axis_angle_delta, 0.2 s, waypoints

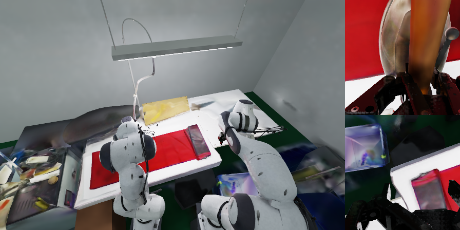R 366 -304 1117, -16 0 -99, -2 100 0, 88. L 507 396 872, 12 2 -99, -15 99 0, 31. Camera -110 62 1908, 67 2 -74, 4 -100 2

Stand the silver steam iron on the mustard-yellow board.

right position: 0.0 0.0 0.0
left position: 2.4 -1.0 2.4; rotation: 0.13 -0.97 0.19 2.6; gripper: 0.0
